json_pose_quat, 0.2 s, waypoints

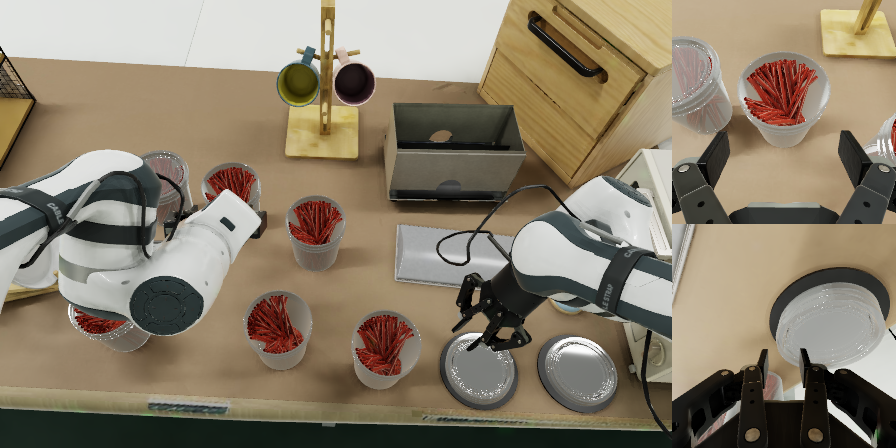R 294 -231 53, -26 39 -88, -84 -55 1, 35. L 457 183 151, 77 4 -64, 5 -100 0, 88. Camera 2 6 857, 53 -1 -85, 3 -100 4
{"right": {"position": [0.294, -0.231, 0.053], "rotation": [0.113, -0.853, 0.462, 0.215], "gripper": 0.035}, "left": {"position": [0.457, 0.183, 0.151], "rotation": [0.011, -0.905, -0.024, -0.424], "gripper": 0.088}}

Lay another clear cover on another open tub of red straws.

{"right": {"position": [0.294, -0.231, 0.038], "rotation": [0.115, -0.854, 0.461, 0.213]}, "left": {"position": [0.457, 0.184, 0.151]}}
